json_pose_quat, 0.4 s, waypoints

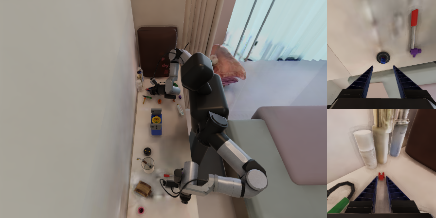R 378 -408 15, 76 -50 -42, -54 -84 0, 27. L 111 444 65, 1 1 -100, -21 -98 -1, 63. Camera 231 654 1118, 1 -61 -79, -100 -1 0
{"right": {"position": [0.378, -0.408, 0.015], "rotation": [0.154, 0.807, -0.239, 0.518], "gripper": 0.027}, "left": {"position": [0.111, 0.444, 0.065], "rotation": [0.005, -0.995, 0.104, -0.006], "gripper": 0.063}}

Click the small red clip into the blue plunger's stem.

{"right": {"rotation": [0.153, 0.807, -0.241, 0.517], "gripper": 0.000}, "left": {"position": [0.111, 0.445, 0.068], "rotation": [0.006, -0.963, -0.270, -0.017], "gripper": 0.057}}
